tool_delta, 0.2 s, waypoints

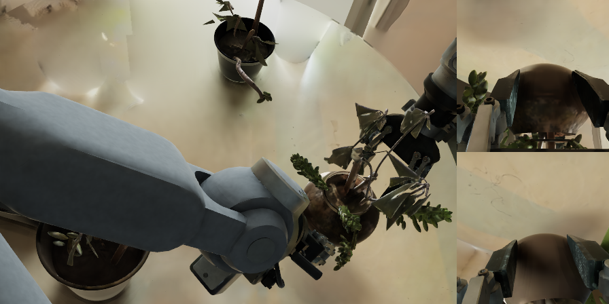R 290 754 461, -37 88 -31, 64 0 -77, 51. L 205 753 390, 44 81 38, -65 -1 76, 52. Camera 845, 10 82 56, 99 -12 0

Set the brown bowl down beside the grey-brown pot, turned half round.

R470509493508496512499 L477509485510496515499
